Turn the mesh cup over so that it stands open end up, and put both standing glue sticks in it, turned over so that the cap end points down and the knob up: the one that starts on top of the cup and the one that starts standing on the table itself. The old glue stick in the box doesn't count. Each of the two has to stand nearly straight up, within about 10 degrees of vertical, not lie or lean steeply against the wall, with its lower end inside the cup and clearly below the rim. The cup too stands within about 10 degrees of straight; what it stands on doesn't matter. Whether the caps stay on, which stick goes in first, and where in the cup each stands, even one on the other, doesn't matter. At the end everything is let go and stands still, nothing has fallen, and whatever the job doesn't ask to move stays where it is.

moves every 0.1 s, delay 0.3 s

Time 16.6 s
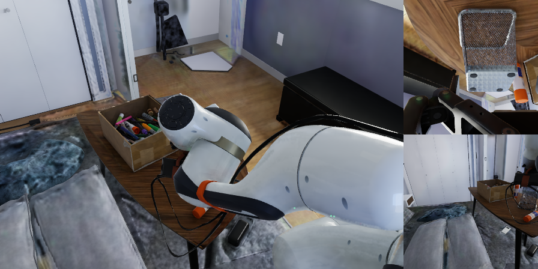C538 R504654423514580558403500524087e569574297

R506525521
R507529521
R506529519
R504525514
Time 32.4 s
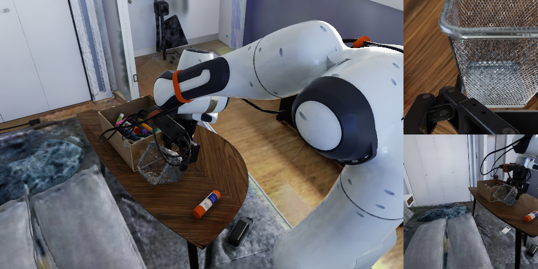C538 R482672428475595483437498577079e558561348

R490502494478496521490
R487501495478496521490
R485503495478496522490
R484505495478496522490
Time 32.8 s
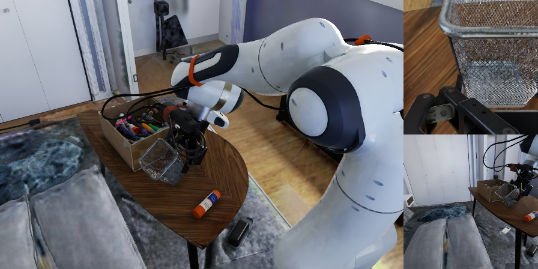C538 R482673427456583467437498578079e558562354

R484507495479496521490
R486508496481496519490
R487506497483496516490
R489505498487496512490
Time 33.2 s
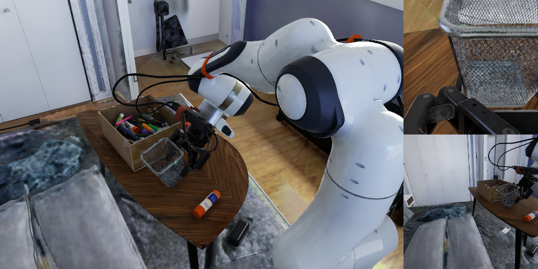C538 R480675425440565453437498578079e557564364

R491504498490496508490
R492503498493496506490
R493503498494496504490
R494502498495496503490
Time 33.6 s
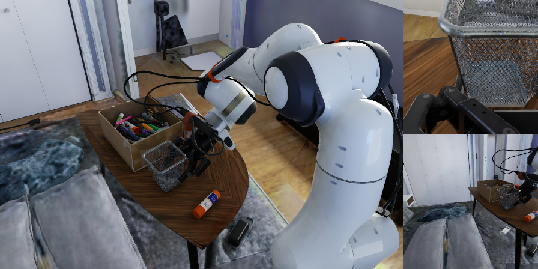C538 R479679424432549446437499578079e555568374

R495501497495496502490
R496500497496496502490
R496500497496497501490
R496500497496497501490
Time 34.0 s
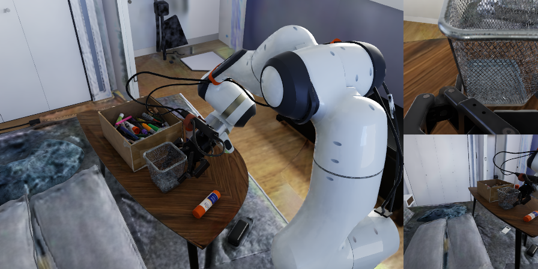C538 R478680424430545444437498578079e555569377

R496500497496497501490
R497500498496497501490
R497500498497498501490
R499501499
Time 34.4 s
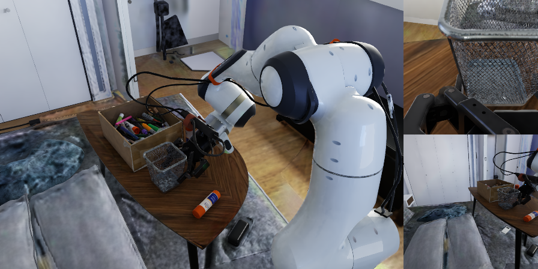C538 R477680424430544443436499577079e555570378

hold
hold
hold
hold
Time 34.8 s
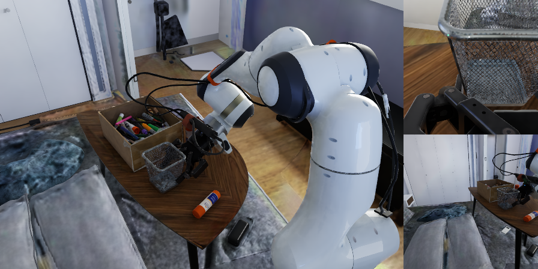C538 R476680424431541441435500576079e554571380

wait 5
R501501499501500499514
R501501499501500499509
R501501499501500499509
hold
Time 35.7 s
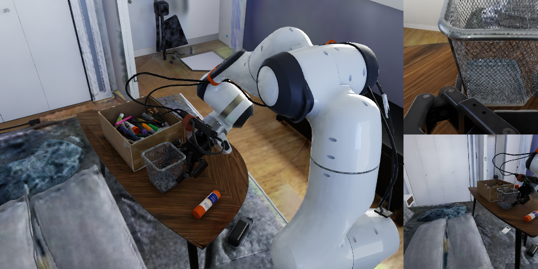C538 R476680424431541441435500576079e554571380

R500499498
R500498498
R500498498
R500498499
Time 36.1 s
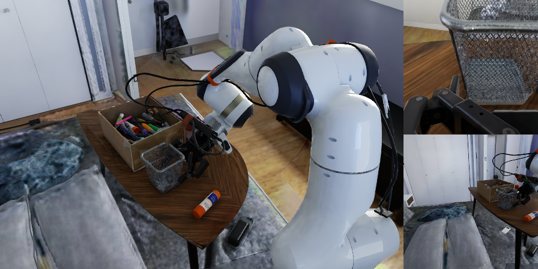C538 R477680424431542441435500576088e554571380

R500498499
R500498499
R500498499
R509494507
R519491515
R532487520499498500500
R541483523498497501500
R540483521497497502500
R539487508497496503500
R539492494496494504500
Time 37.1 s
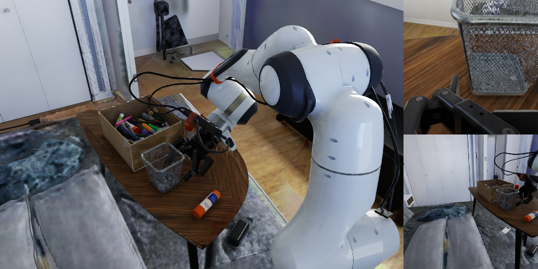C538 R482679426432544441434500575088e555571380

R538495484497493504500
R539496478497493505472
R540496475497493505472
R539495474497493505475
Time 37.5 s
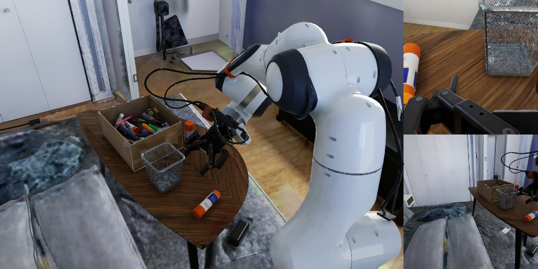C538 R494676428434542438432501573088e558571380

R530495481498495505486
R525495484498496505500
R522495486498496505500
R521495486498496504500
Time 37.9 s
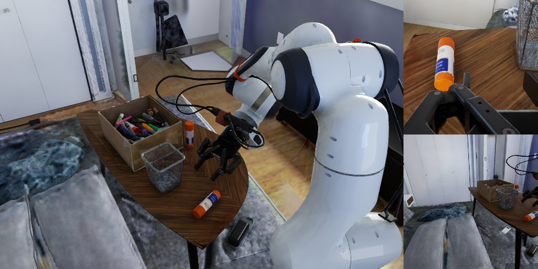C538 R505676421438539432427502568062e560570380

R519495488499496504500
R516495490499497504500
R514494492499498504500
R513494493499498504500
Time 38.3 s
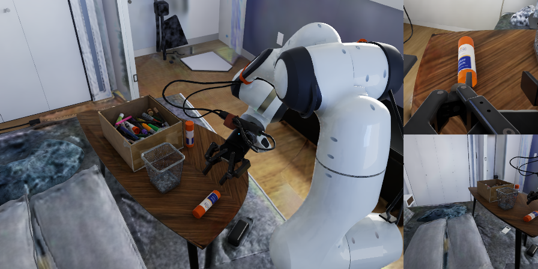C538 R510676417440537429424502565060e562569379

R513494494499498504500
R513495494499498504500
R512495495499499504500
R509495496499499504500
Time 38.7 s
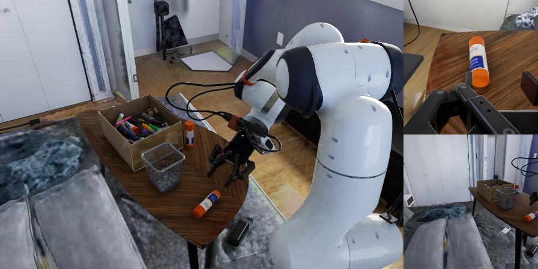C538 R513676415442537428423502563060e562569378

R507495497499499503500
R505495499499499503500
R505495499499500503500
R504495500499500503500
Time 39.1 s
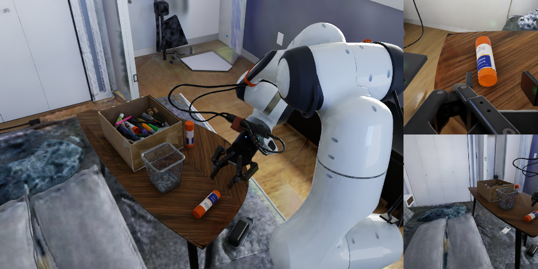C538 R515676413442536427422502563060e563569378

R504495500499500503500
R504495500
R503497501
R501498501
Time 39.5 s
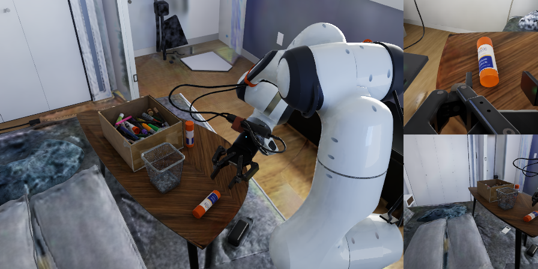C538 R516676413442535426422502562060e563569378

hold
hold
hold
hold
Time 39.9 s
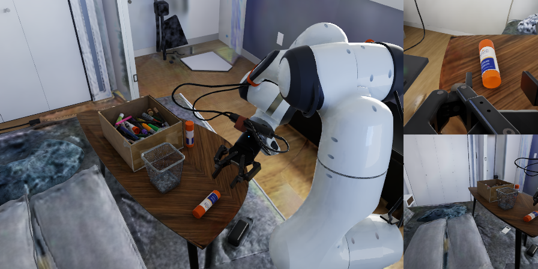C538 R517675413441534426422501562060e563569378

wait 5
R492509492
R484518482
R484520480
R483522480
R484520483
R488515490501504501500
R491511495501504501500
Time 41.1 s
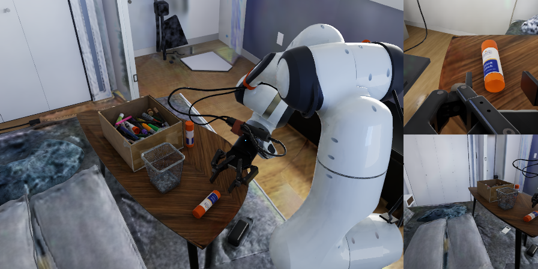C538 R515677409443534425420501560060e562569378

R493508498501504501460
R494507499501504501460
R494506500501503501460
R495506499501503500460
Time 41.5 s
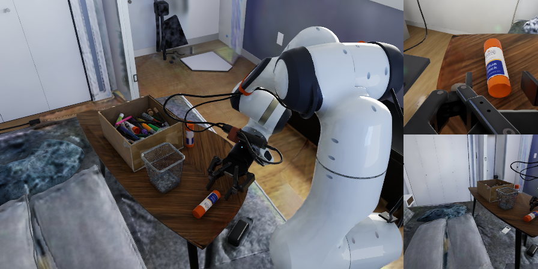C538 R513680406444533424420501560059e561569378

R496505499501503500463
R497504499501502500473
R499504499501501500475
R500504499501500500475
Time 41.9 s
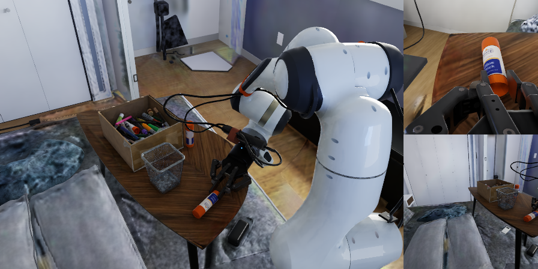C538 R512681406442534426421501561026e561569378

R500504499501500499475
R500504500
R500503500
R500503500
